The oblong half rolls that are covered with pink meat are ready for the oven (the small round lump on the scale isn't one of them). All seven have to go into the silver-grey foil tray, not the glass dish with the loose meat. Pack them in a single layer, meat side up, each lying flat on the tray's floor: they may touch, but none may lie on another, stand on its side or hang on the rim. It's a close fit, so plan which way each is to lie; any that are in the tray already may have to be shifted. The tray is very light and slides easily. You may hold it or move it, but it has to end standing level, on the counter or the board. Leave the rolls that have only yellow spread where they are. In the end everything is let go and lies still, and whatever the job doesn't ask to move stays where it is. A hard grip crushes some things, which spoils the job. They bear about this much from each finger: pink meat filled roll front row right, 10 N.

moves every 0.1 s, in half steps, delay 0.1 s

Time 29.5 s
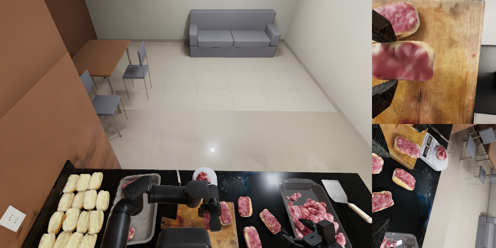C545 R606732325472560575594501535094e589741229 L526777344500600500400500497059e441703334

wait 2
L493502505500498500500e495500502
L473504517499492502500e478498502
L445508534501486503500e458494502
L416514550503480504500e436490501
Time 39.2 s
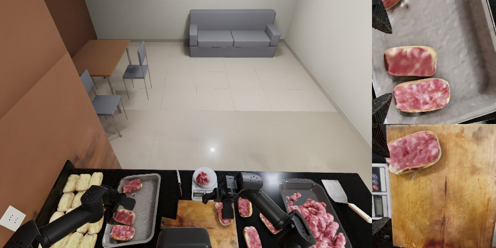C545 R534774357483598506402483497094e602718300 L404781349500600500473500404095e364689279

R560532485496476477500e508472511
R554526488498482483500e507476508
R546518491499486486500e507482504
R535512494497492489500e504488505
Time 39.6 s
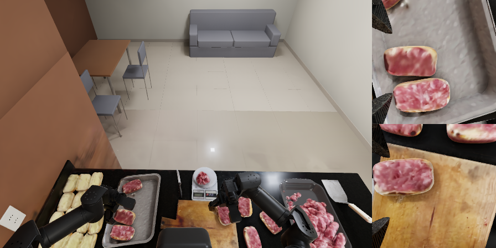C545 R545781353496600502402496481094e603713302 L404781349500600500473500404095e364689279

R522506498499496493500e501492503
R509502500e502496501
R504500500
hold
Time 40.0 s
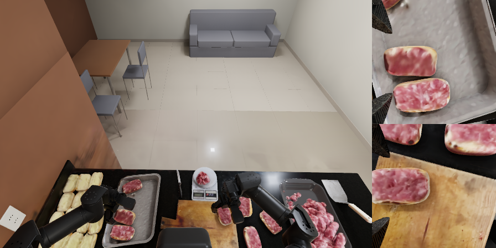C545 R548782352500600501402500478094e603712303 L404781349500600500473500404095e364689279

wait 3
R501512503500498500494
R499524502500498500494
R496520498499500502495
R496520498497500501492e500496504
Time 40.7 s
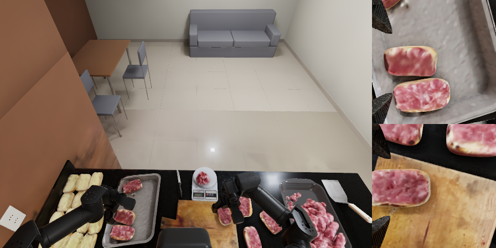C545 R549784353500600502403501478090e603712303 L404781349500600500473500404095e364689279

R499526502500500500494e497496505
R503516504
R500516500500502500492
R498524499497502501493
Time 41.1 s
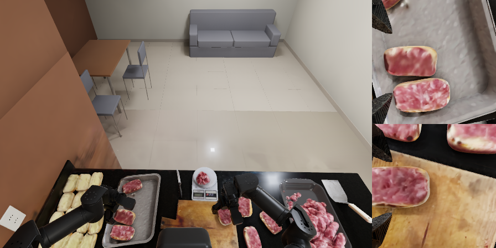C545 R549788353500600502403501477083e603712303 L404781349500600500473500404095e364689279

R497518496497500501495
R496508498500500500483
R498504499500500500485
R496502498499500502488
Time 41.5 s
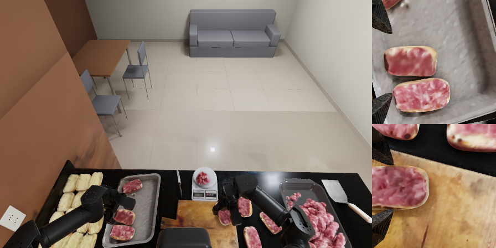C545 R549791353500600501402501478072e602713303 L404781349500600500473500404095e364689279

R498500499500500500495
R498490499500500500495
R498478499500500500495
R500470500500500500505
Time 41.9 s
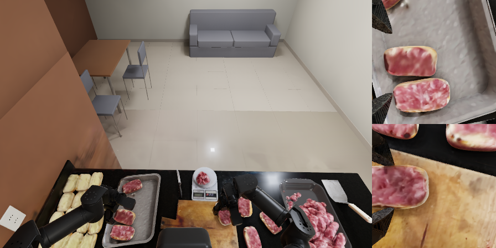C545 R548789353500600501403500478069e603712303 L404781349500600500473500404095e364689279

R503466504
R503468504
R503468504
R503468504e510468507
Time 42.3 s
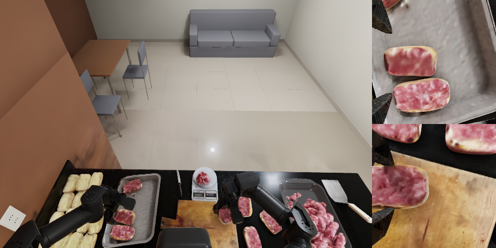C545 R548783353500600501403500478069e604709304 L404781349500600500473500404095e364689279

R503474504e510468507
R503482506
R503492504
hold
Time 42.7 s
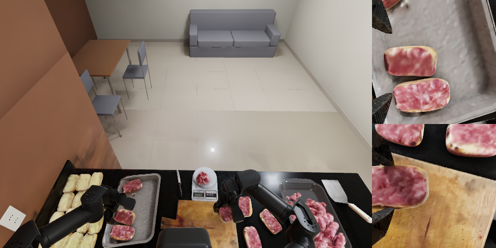C545 R548780353500600501402500478069e605706305 L404781349500600500473500404095e364689279

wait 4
R482500499499500502500e493498508
R435504499497498505500e476496528
R378506498495496509500e450492555
R345506493496494507500e430480574
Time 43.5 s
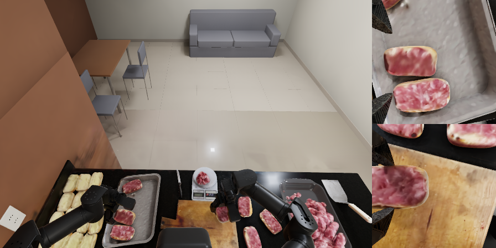C545 R540781353498600499402497479069e601705308 L404781349500600500473500404095e364689279

R342506489e417466578
R359510487502494496500e411456575
R389514490505494491500e414452562
R425512496507496490500e429456546
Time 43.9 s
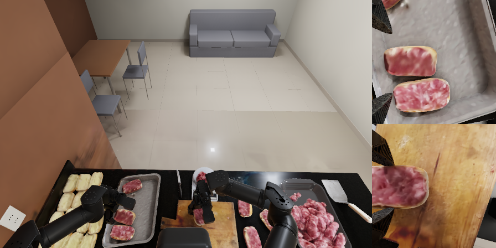C545 R511783350496600498403496478069e587699322 L404781349500600500473500404095e364689279

R459508500506498494500e456468526
R486502501e481486510
R496500503
hold
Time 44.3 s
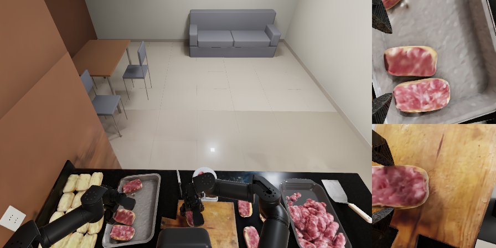C545 R503785350500600500403500477069e579694327 L404781349500600500473500404095e364689279

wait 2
R499510502
R500518500
R499518497
R499518497
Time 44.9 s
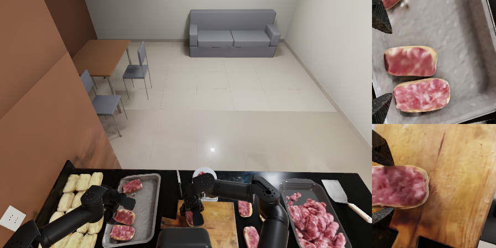C545 R503787350500600501403500477069e578695327 L404781349500600500473500404095e364689279

R498518499
R499514497
R499510497
R498512499
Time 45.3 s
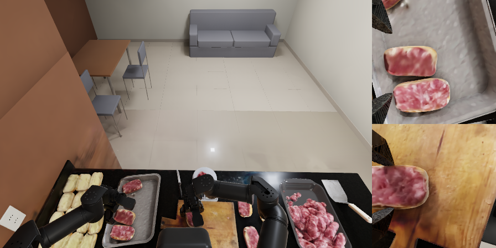C545 R503789350500600501403500477069e578696327 L404781349500600500473500404095e364689279

R498510499500500500514
R499504497500500500508
R498502499500500500506
hold
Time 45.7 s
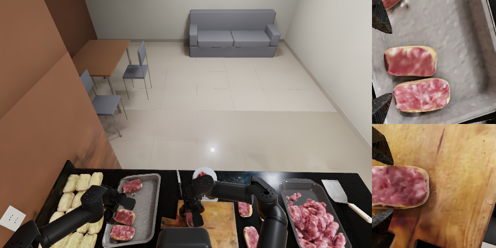C545 R503790350500600501403500477077e577696327 L404781349500600500473500404095e364689279

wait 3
R501498498
R500494500
R500484500
R500472500
R501474503
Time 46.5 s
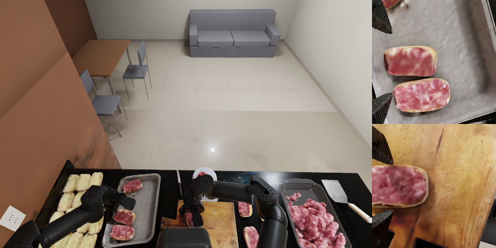C545 R503788349500600500403500477077e578696327 L404781349500600500473500404095e364689279

R501476503502500501510
R502474501500500500510
R501480503500500500509
R502492505502500501505
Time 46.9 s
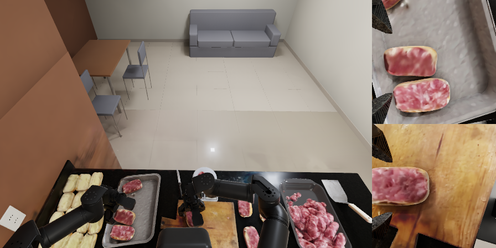C545 R503784350500600501403500477086e578694327 L404781349500600500473500404095e364689279

hold
hold
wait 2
R510498499497500501500e509502496
R538502493495502502500e532512483
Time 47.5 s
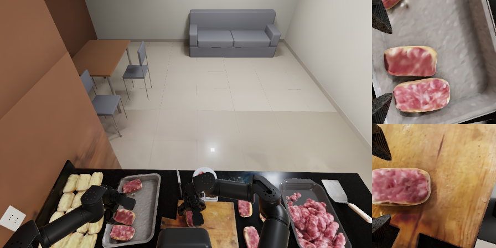C545 R503784350500600501403500476088e580694326 L404781349500600500473500404095e364689279

R581512485487506502500e563524464
R622520473482508504500e589534441
R655524462480512503500e605534420
R684524447482512499500e611526401
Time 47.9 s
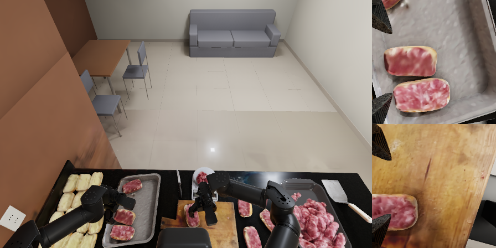C545 R521785346497600492403495478088e592698318 L404781349500600500473500404095e364689279

R701520432483512498500e607516387
R702514418483512493500e595502381
R694506412485510490500e578490385
R667498411487508491500e560480398
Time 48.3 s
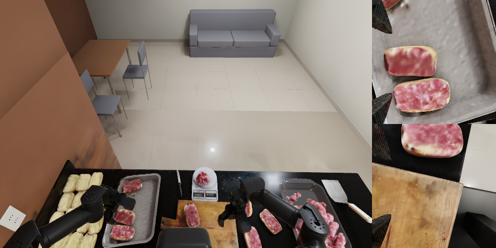C545 R560788332499598481401496484088e612700297 L404781349500600500473500404095e364689279

R631492426490506493500e542478418
R580494453495504493500e522484451
R534498480e509492480
R507500492
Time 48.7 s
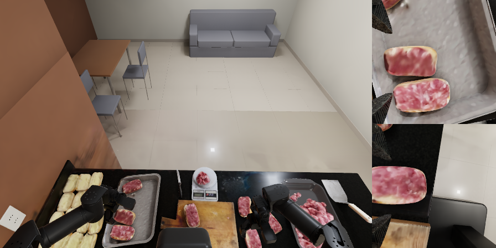C545 R582786320503597476401500487088e620696283 L404781349500600500473500404095e364689279

hold
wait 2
L504500505500504500500e502500505
L521500516499512502500e506500526
L545500531500522504500e516500554
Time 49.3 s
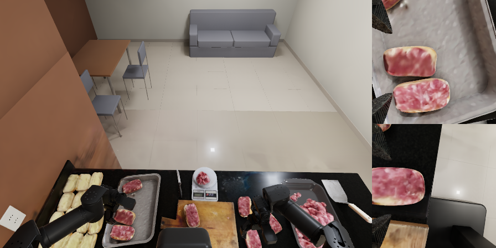C545 R583786319504597476401501487088e620696283 L405780350500600500470499405095e365689283

L572502544500532504500e528500579
L597504548497540505500e542504598
L622506548497546505500e558510611
L650510543498552504500e574516615
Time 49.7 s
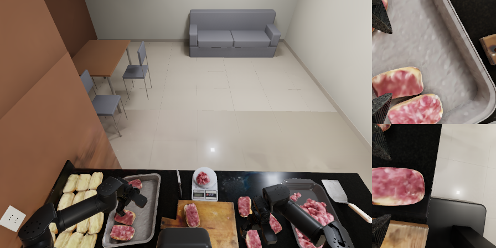C545 R583786319504597476401501487088e620696283 L421781359496600499449498414095e371689297

L668512530498554504500e591522613
L683512515497554501500e604528607
L692510498497554496500e613532593
L692508482497550496500e617534577
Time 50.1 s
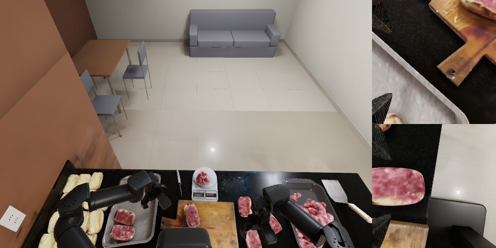C545 R583786319504597476401501487088e620696283 L456782364495600500420496440095e390693319

L680504466497546496500e615534560
L663502456497542494500e606530544
L636500455497534494500e589526528
L601498461498524495500e567520518
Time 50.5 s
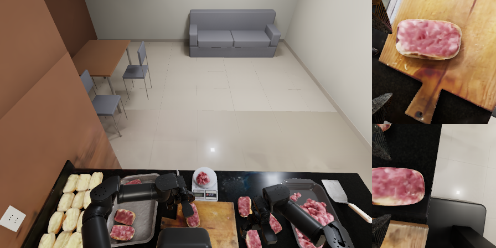C545 R583786319504597475401501487088e620696283 L491783357498600500405498468095e411699331

L562498474499514497500e541512509
L524500490e517506502
L505500498
hold
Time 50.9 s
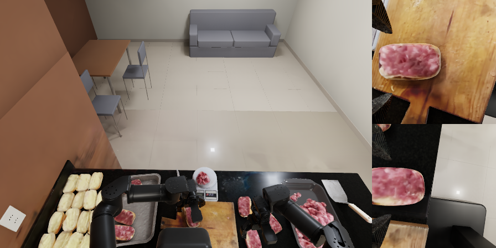C545 R583786319504597475401501487088e620696283 L502782353500600500403500477095e420702333

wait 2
L501514498500500500495
L501524498500500500495
L500522496
L500522496500500500492
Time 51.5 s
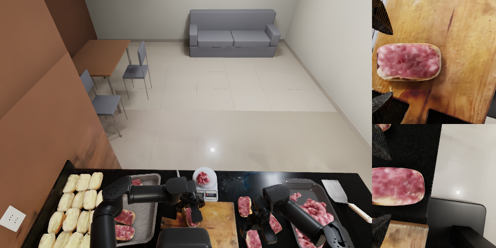C545 R583786319504597475401501487088e620696283 L502785353500600500403500476092e420703332

L502526496500500500494
L500522496
L499522497500500500492
L500524500500500500494
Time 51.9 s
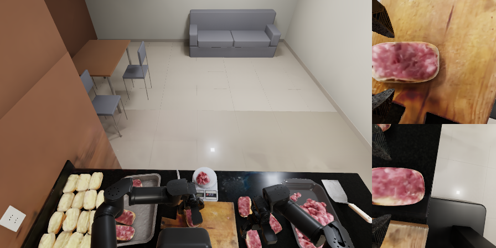C545 R583786319504597475401501487088e620696283 L502789353500600500403500476084e421705332

L497518496497500501481
L499508497500500500483
L501502498500500500488
L499502497500500500495
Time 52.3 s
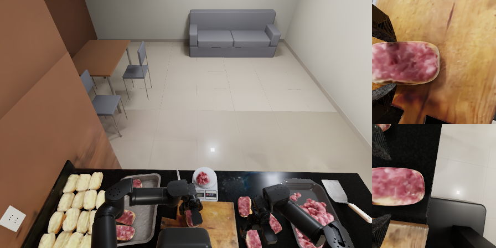C545 R583786319504597475401501487088e620696283 L502791353500600500403500476069e421705332

L499490497
L499478497
L499470502500500500506
L502466505
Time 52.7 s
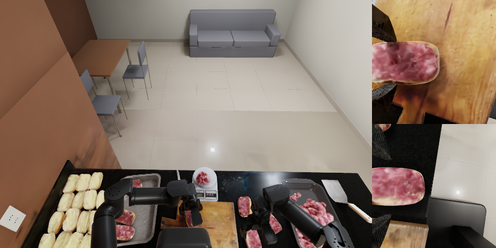C545 R583786319504597475401501487088e620696283 L502789352500600499403500477069e420705332

L503476504
L501476503
L499472502
L502466505
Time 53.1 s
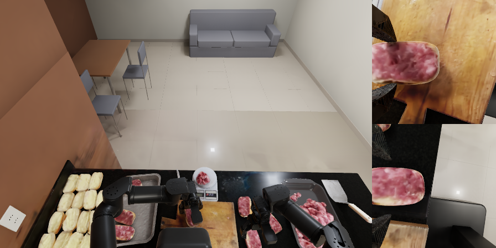C545 R583786319504597475401501487088e620696283 L502784352500600499403499477069e420702333

L503466504
L501476503
L501488503
L499496502
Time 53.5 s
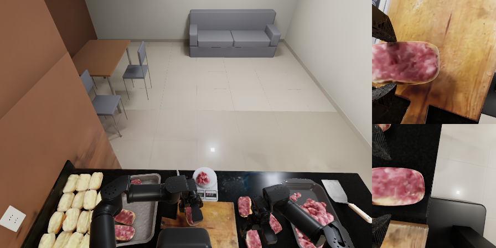C545 R583786319504597475401501487088e620696283 L502780353500600499403500477069e419701333

L499496502
L501496503
hold
hold
hold
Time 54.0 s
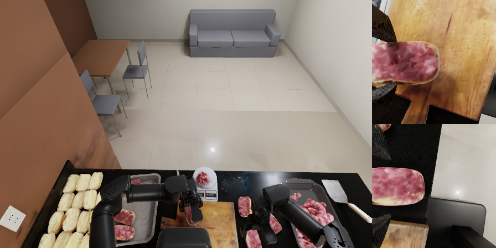C545 R583786319504597475401501487088e620696283 L502779353500600500403500476069e418701333

hold
L490500501e492500498
L464504508e466500491
L428508511e436500479
L396512512501500498500e407500465
L371514503e389498449
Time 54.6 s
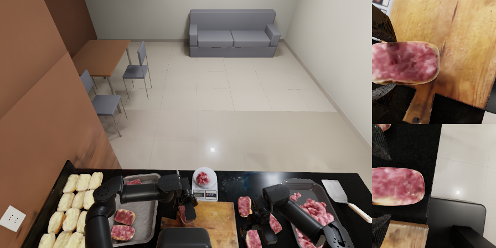C545 R583786319504597475401501487088e620696283 L489780355501600500403501477069e407700328

L354512491e380494432
L349510477498502499500e381490417
L351506464e388486405
L361504454e402484399
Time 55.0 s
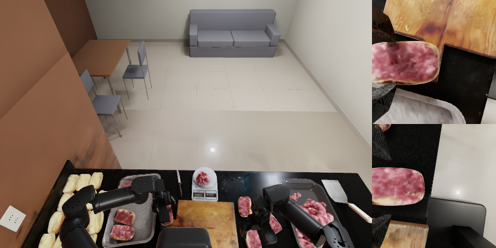C545 R583786319504597475401501487088e620696283 L462782352501600500403501478069e387698315

L378502447e419482401
L400500446499500502500e439482412
L426498453e458486431
L460498469e476490457
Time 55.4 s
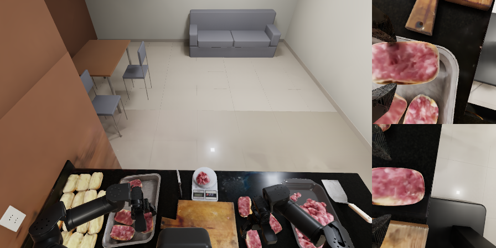C545 R583786319504597475401501487088e620696283 L438782343500600500403500477069e372695298

L484500487e491496484
L498502495
L500502496
L500502496
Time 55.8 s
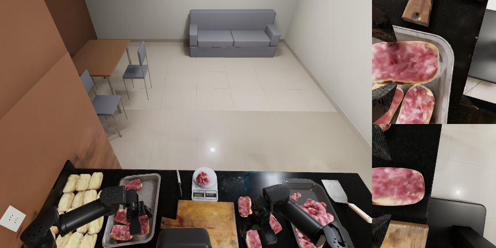C545 R583786319504597475401501487088e620696283 L435781340500600500403500477069e369694293

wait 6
L498510499
L496520498
L496528498
L498530499
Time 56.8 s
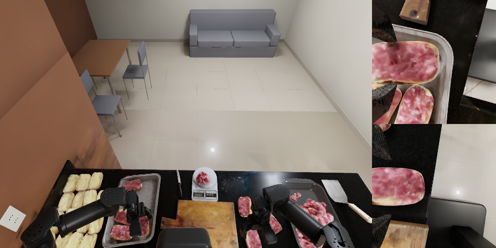C545 R583786319504597475401501487088e620696283 L434784340500600500402500478069e369695293

L501532498
L499532497
L499530497
L500526500
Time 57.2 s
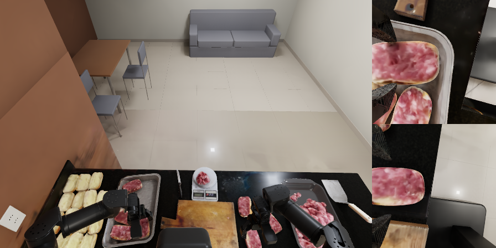C545 R583786319504597475401501487088e620696283 L434790340500600500402500478069e370696293

L500524500
L500522500
L500518500
L500512500
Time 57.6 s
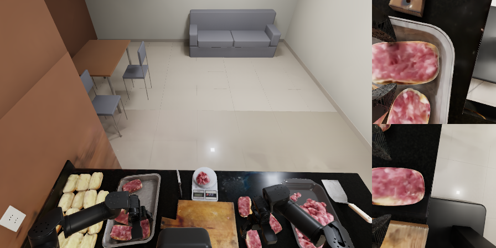C545 R583786319504597475401501487088e620696283 L434794340500600500402500478069e370698294

L499506502500500500514
L499504502500500500510
L499500502499500502507
L500496500
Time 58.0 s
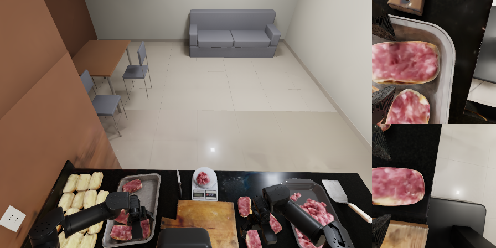C545 R583786319504597475401501487088e620696283 L434795340500600500402500478078e370698294

L502484501
L501474503
L500468504
L500468504
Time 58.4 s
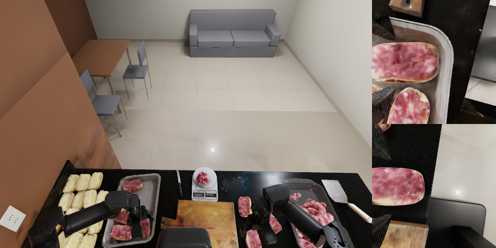C545 R583786319504597475401501487088e620696283 L434792339500600499402499478078e370697294

L503472504
L501472503503500499517
L501470503501500498517
L500468504500500500513
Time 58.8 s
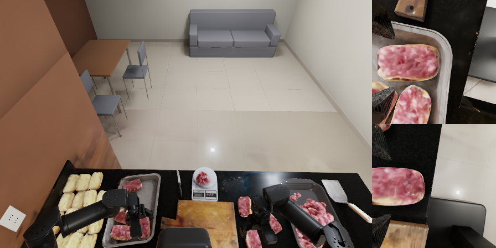C545 R583786319504597475401501487088e620696283 L434787339500600499402500478085e369695293

L499468506502500501506
L500476504
L501488503
L501496503
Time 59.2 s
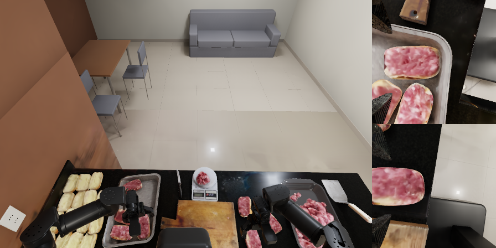C545 R583786319504597475401501487088e620696283 L434782339500600499402500478096e369694292

hold
hold
R502512501
R501524503500498500500
R501530503
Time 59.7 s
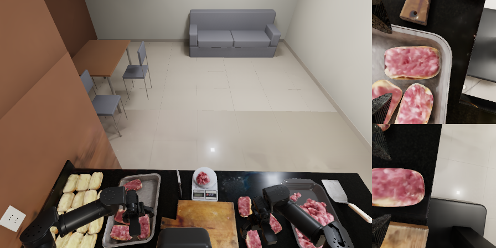C545 R584789319504597476401501487088e620697283 L434781340500600500402500478096e369694292

R498520504
R497516501499500502495
R496520503499500502495
R497524501500500500492
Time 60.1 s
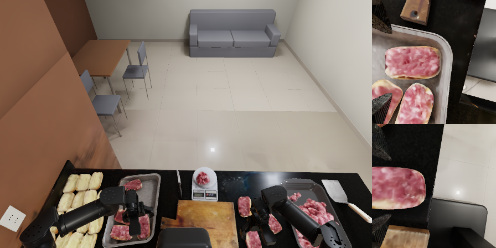C545 R584792320504597475401500487086e619698284 L434781340500600500402500478096e369694292

R497524501500500500494
R497514501500500500478
R496504503500500500480
R497500505502500501485
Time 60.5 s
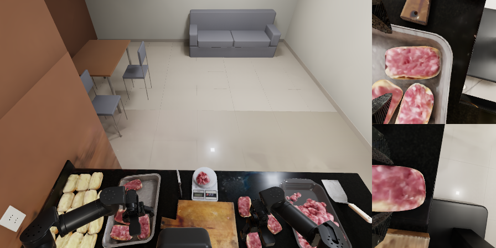C545 R584796319504597475401501487072e618700285 L434781340500600500402500478096e369694292

R498500504502500501493
R498490504500500500494
R498478504500500500494
R498470504502500501494
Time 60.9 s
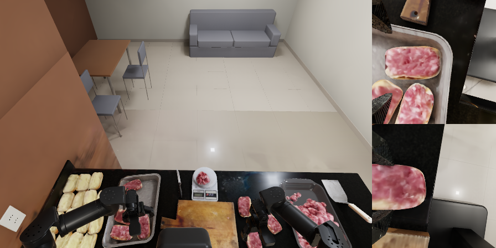C545 R583794319504597475401500487067e619699284 L434781340500600500402500478096e369694292

R501468503502500501505
R501468503
R501476503
R501476503
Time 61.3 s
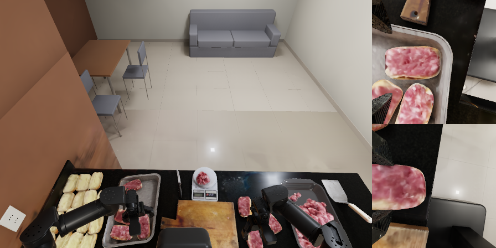C545 R583789319503597475401500487067e619697283 L434781340500600500402500478096e369694292

R501472503
R501468503
R501468503
R501468503
